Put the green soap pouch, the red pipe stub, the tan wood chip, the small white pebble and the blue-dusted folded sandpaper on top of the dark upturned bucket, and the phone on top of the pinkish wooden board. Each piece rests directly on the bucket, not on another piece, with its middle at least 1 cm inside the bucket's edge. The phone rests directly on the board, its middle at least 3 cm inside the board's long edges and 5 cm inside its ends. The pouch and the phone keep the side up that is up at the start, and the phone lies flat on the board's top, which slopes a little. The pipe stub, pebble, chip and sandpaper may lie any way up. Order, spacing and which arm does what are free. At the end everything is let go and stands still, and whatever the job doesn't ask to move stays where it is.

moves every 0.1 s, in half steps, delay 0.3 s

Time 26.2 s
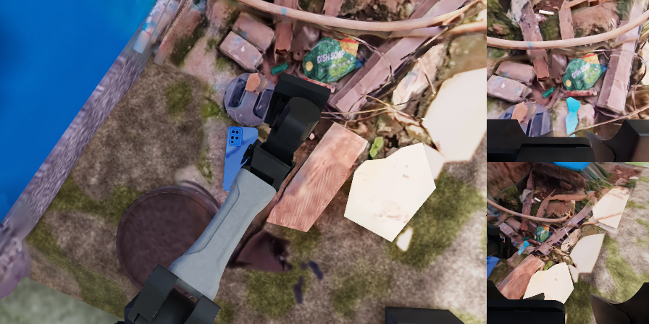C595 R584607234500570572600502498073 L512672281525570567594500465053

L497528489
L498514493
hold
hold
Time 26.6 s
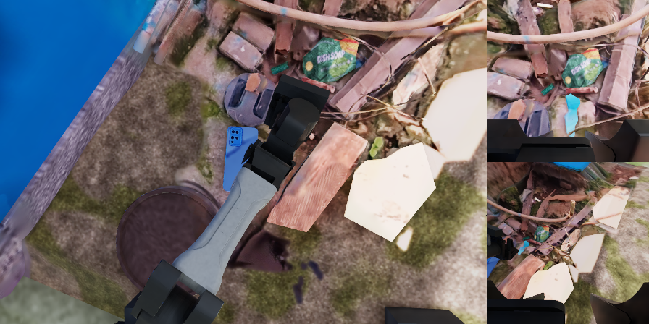C595 R584607234500570572600502498073 L511675280525572565594500465053

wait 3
L506510508
L512524520
L515536528
L513546527
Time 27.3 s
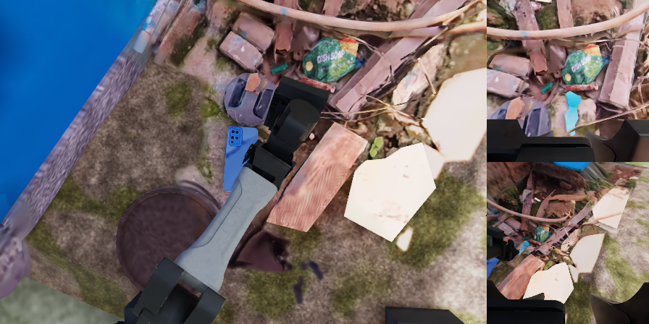C595 R584607234500570572600502498073 L511677279524572565594500465053

L512546525499500501495
L510538527500500500495
L507526524
L504518518
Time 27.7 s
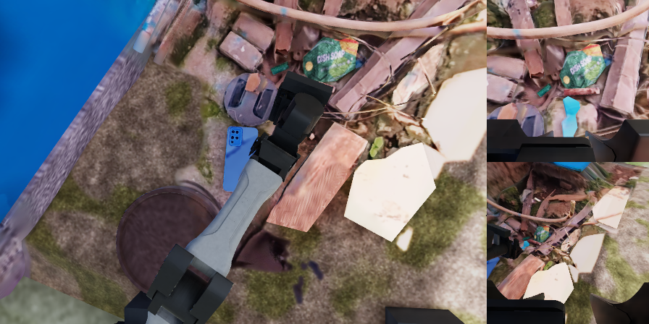C595 R584607234500570572600502498073 L514682283524572565593500464051

L499510513501500499493
L497504509501498499493
L496502507
L496502507
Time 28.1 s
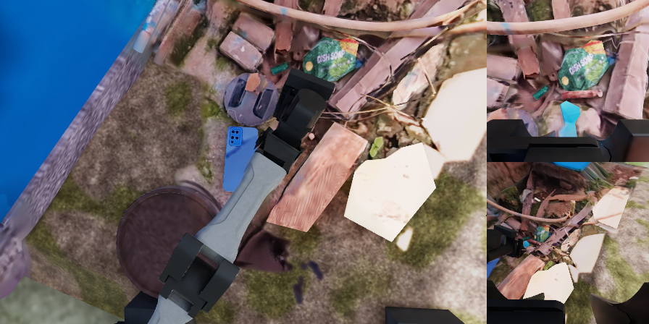C595 R584607234500570572600502498073 L516687286524572564593501464045

L496502507
L496502507
L496502507
L496502504500498500460
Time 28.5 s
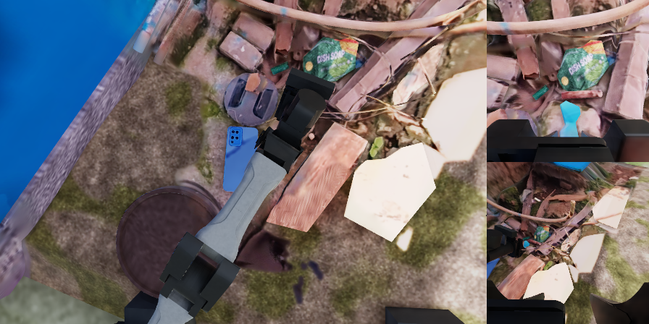C595 R584607234500570572600502498073 L516687286525572564593501464039

L496502504500500500460
L499500504500500500470
L499502501500500500471
L497500500500500500471
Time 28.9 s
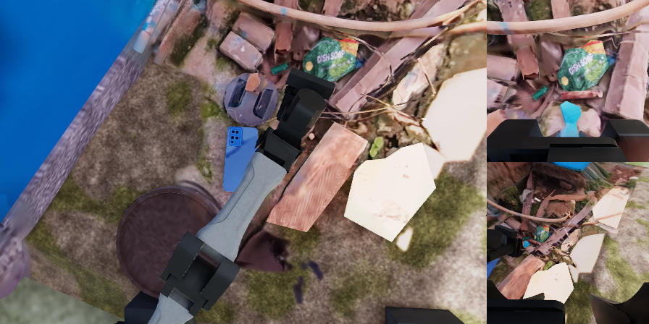C595 R584607234500570572600502498073 L516687286525572565593501464030

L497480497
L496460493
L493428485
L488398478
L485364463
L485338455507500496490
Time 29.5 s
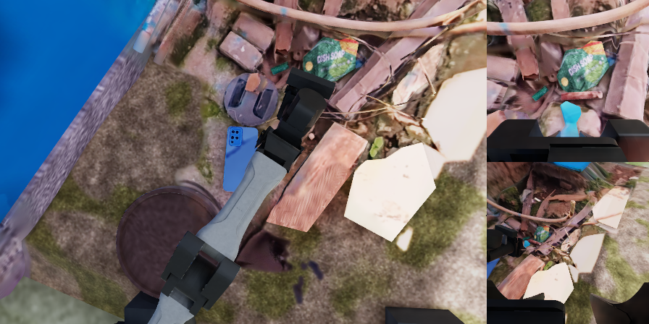C595 R584607234500570572600502498073 L516687286524573564593501464030

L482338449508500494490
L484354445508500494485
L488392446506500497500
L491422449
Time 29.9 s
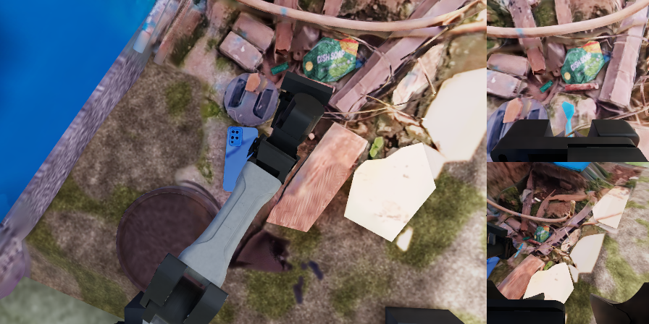C595 R584607234500570572600502498073 L511671278523574563593501464000

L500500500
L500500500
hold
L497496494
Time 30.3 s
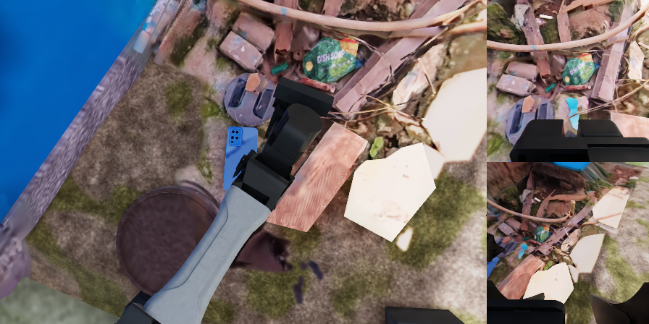C595 R584607234500570572600502498073 L510660274525573564593500463000

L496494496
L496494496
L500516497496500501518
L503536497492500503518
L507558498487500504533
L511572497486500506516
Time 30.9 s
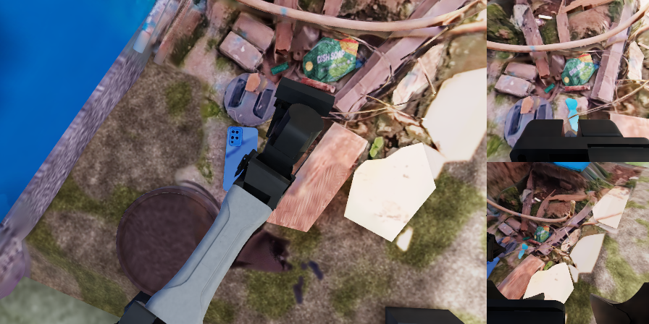C595 R584607234500570572600502498073 L510661274525572564593500463002

L511568497487500504524
L514556497490502502513
L516528498493502499507
L514508500
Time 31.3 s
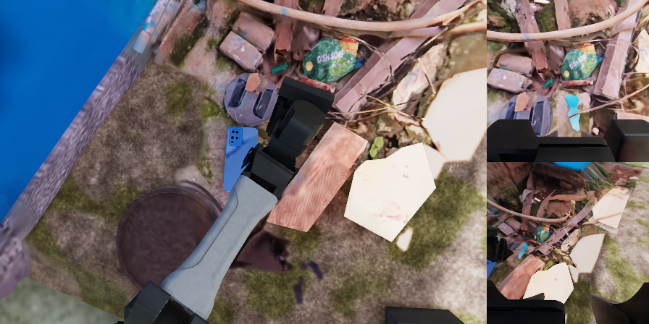C595 R584607234500570572600502498073 L511670274522577560593502463041

L513494501
L511492500
L508496497
L507498496
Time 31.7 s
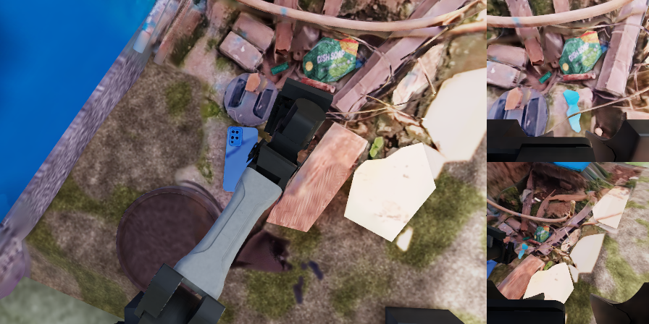C595 R584607234500570572600502498073 L511675274522579557593501463053

L506498497
L506498497
L506500497
L504500499
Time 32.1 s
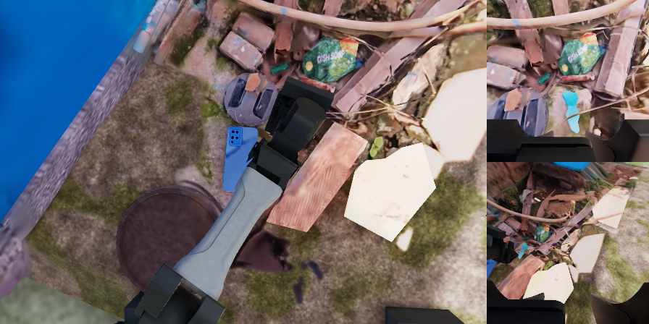C595 R584607234500570572600502498073 L512675274522579557593501463052

L504500499
hold
hold
hold
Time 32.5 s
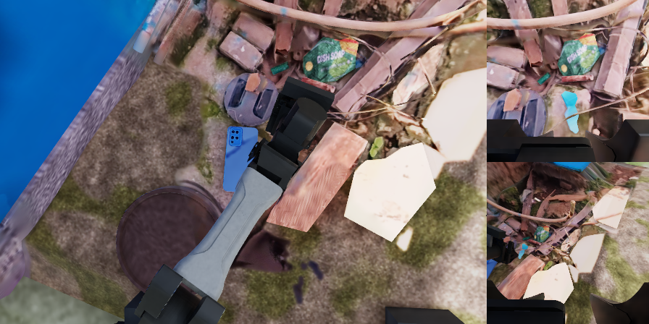C595 R584607234500570572600502498073 L512675274523579557593500463052

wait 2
L503514508501500504500
L507528515
L510538521504500507500
L507544521503500508500
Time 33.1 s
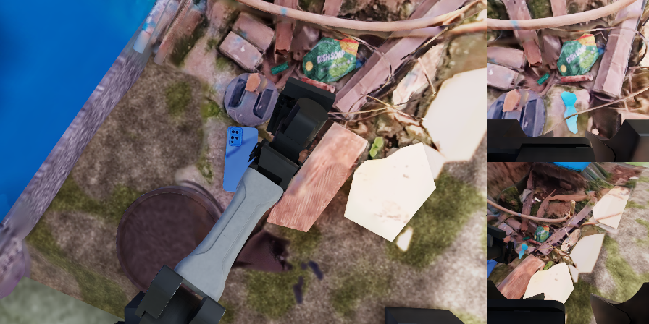C595 R584607234500570572600502498073 L513675275523579557593500463052

L506540523503500511500
L506532525506500511500
L500522523506500508500
L497514517506500506500
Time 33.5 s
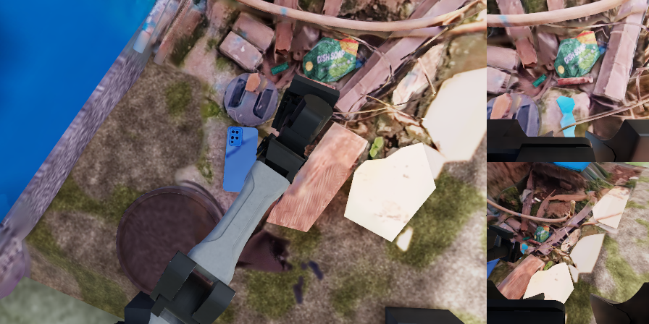C595 R584607234500570572600502498073 L515681277522580556593501462052

L494506511506500506488
L493502510504500504488
L493498510504500504500
L494498509504500504500
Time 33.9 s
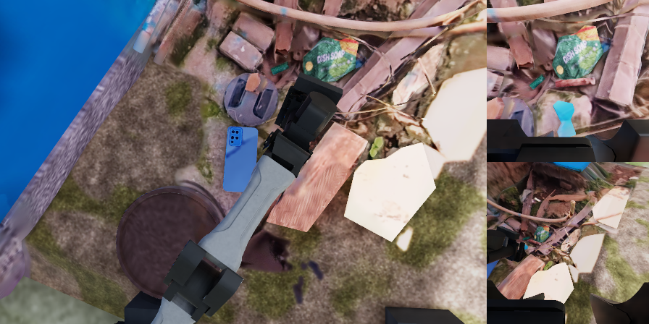C595 R584607234500570572600502498073 L517686279520580557593503462047

L493500507
L492502506
L493502504
L496500504503500503460
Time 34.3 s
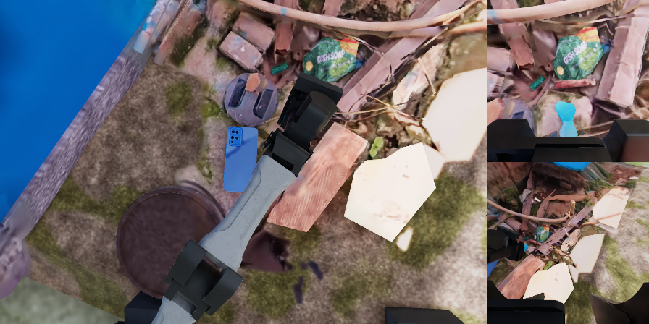C595 R584607234500570572600502498073 L517686280520579557593504462041

L497500503501500501460
L499500501500500500472
L499502501500500500473
L499500501500500500473
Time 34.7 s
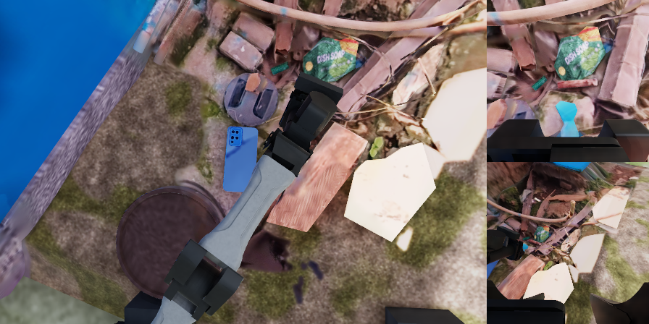C595 R584607234500570572600502498073 L516686280519579558592506462028

L499480499
L499458496
L496426490
L494396483
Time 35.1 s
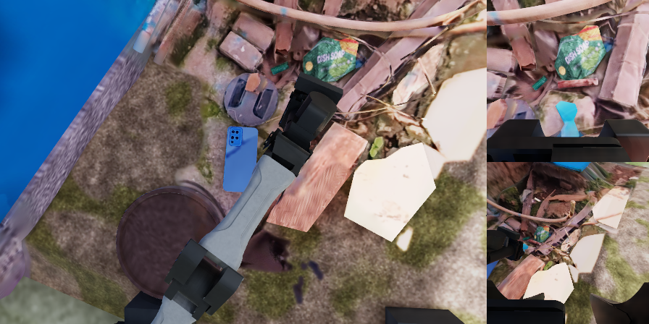C595 R584607234500570572600502498073 L516686280519579558592506462027

L490364465
L489340451507500496490
L489342442508500494490
L492356439508498491490
L491392446506498494490
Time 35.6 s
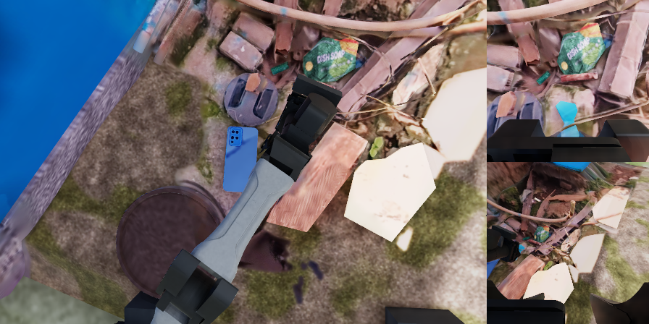C595 R584607234500570572600502498073 L513679275516582555592508462027

L488420452
L490448468
L491464477
L493468485
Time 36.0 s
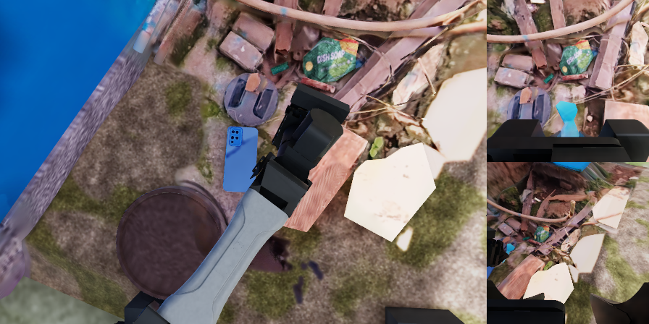C595 R584607234500570572600502498073 L512659267518579558592508461027

L494468483
L496468485
L500468492
L503472497
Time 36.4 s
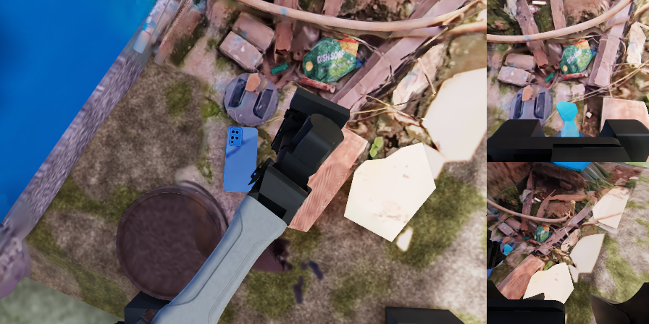C595 R584607234500570572600502498073 L511659266517580558592508461027

L500486497
L499500496
L499510496
L497508497
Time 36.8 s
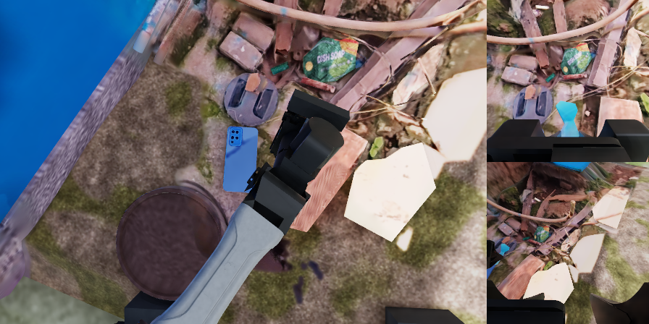C595 R584607234500570572600502498073 L511654265518579559592506462027

L500506500
L500506500
L500504500
L500504500
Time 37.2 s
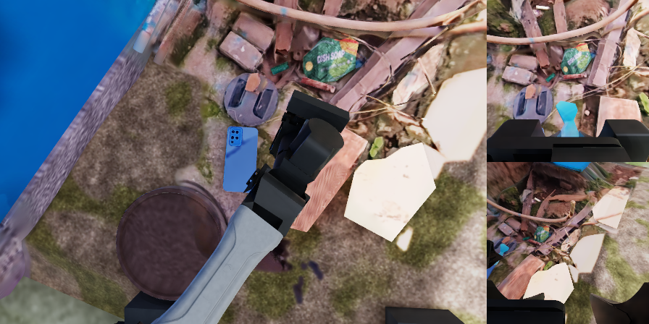C595 R584607234500570572600502498073 L511654264518579559593506463027

L500504500
L500504500
L500504500
L500504500
hold
L500504500
L500504500
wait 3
L470500482499484499490
L442496465500466497490
L407484449501446496490
L398456453510432493490
L392440459514424491490
L389442462515420490490
L381454456513418490490
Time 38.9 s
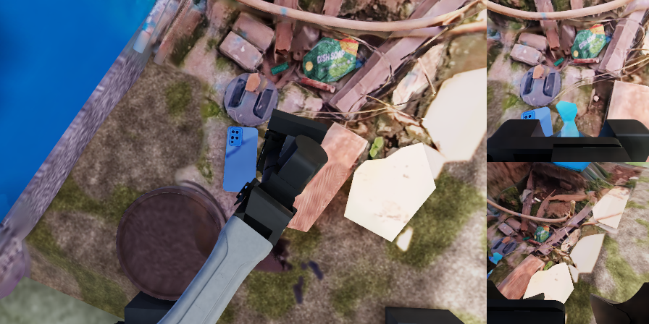C595 R584607234500570572600502498073 L499658253504582557598509480027

L372466454511416491490
L373468452513416493490
L378466454514418491490
L382466455517418491490
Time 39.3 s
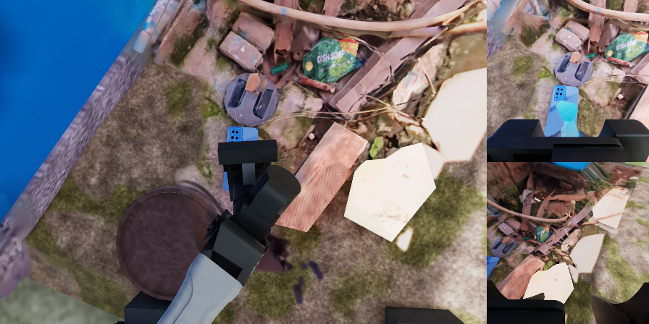C595 R584607234500570572600502498073 L484653243486581558599508512027

L382466455517418491490
L383482453517420491490
L386496453517424491490
L409528462515444493490
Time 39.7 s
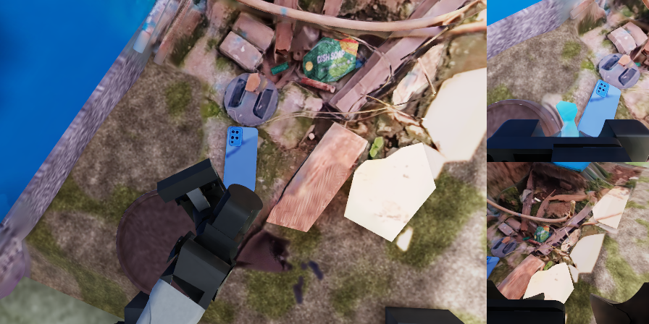C595 R584607234500570572600502498073 L465650231464580548587509549027

L432554473513464496490
L457562484508480497490
L464558485504488499490
L476544493501492499490
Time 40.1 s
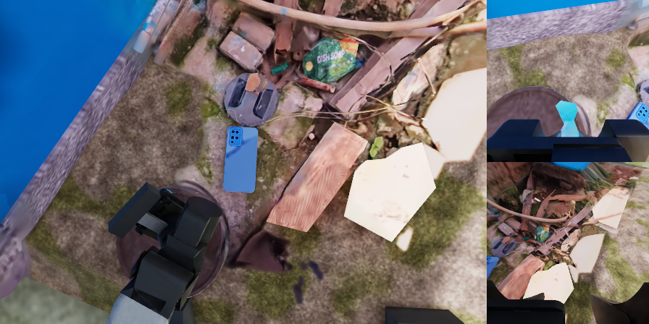C595 R584607234500570572600502498073 L449653222451579538566504575027

L480536495
L486524497
L490514499
L490510499
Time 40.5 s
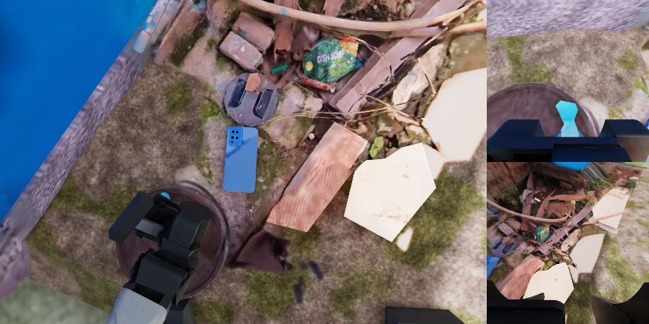C595 R584607234500570572600502498073 L446662220451578538562500579027

L490508499
L490508499
L490508499
L492508500
L496506499
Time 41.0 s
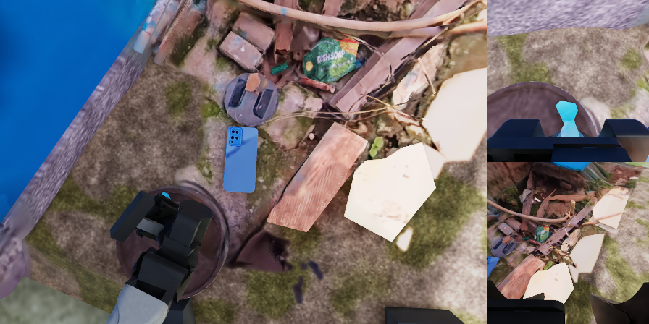C595 R584607234500570572600502498073 L445663220450578538561501579027

hold
hold
R485522521500490500500 L499494499
R469542543501480501500 L499488499
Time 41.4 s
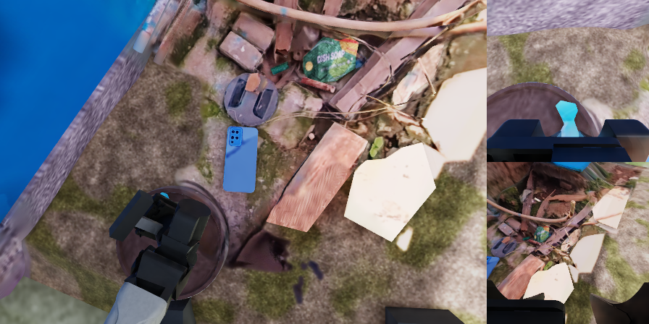C595 R584607234500570572600502498073 L444663220450578537561501579027

R451580564497468500495 L500486500500500500528
R433620572490456499495 L499484501500500500528
R425642575486450497494 L501482504503500500526
R420642573487446499500 L504478507504502499506
R420638573490444499494 L506454508
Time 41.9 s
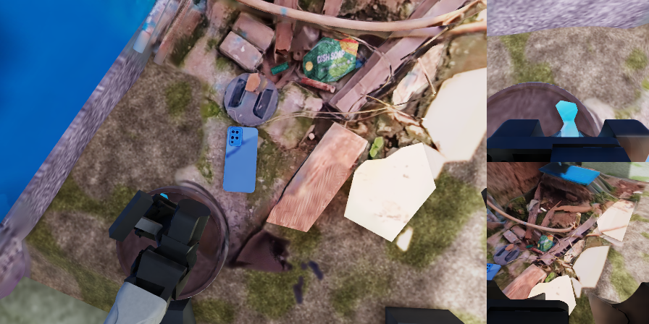C595 R580609244494563577600502506068 L444663219449578536560503580038

R419634572490444499500 L506428508
R418624576493444499495 L519390515510502496500
R416606589500442500500 L533364526515502493500
R416594597507442501495 L541352532520506491500
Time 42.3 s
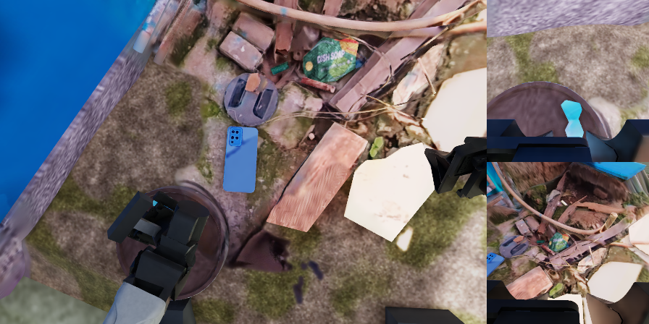C595 R568633260474567570594502533061 L442662215447579531560509579055

R416594597507442501500 L546352531521512493500
R418602587504444501495 L539372541521524493500
R419606580504448501500 L526388551521536493500
R424610566501456501500 L513412552514544497500
